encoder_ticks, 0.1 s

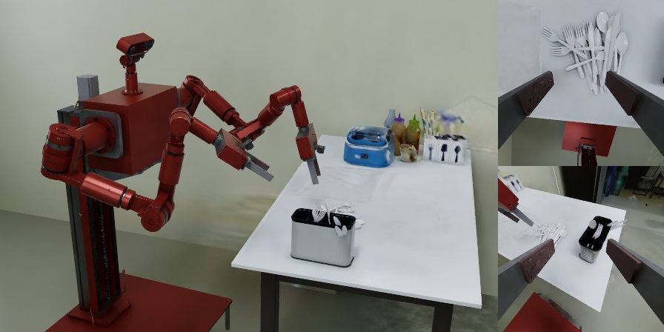R joints 160 -103 -95 -97 15 113 -3, 567 -98 259, 70 41 -58, 50 -87 0, 72. L joints -152 -108 117 -67 -6 117 -45, 626 229 137, 27 5 -96, 20 -98 0, 71. Torso joints 520. Base. Camera 1149 -1613 870, -36 87 -34, 92 39 0
3864,879,962,946,2215,3332,2015,72,320,823,3380,1283,1979,3379,1539,71,520,0,0,2048

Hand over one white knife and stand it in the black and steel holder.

3864,879,962,946,2216,3332,2015,71,320,823,3380,1283,1979,3379,1539,70,520,10,0,2048
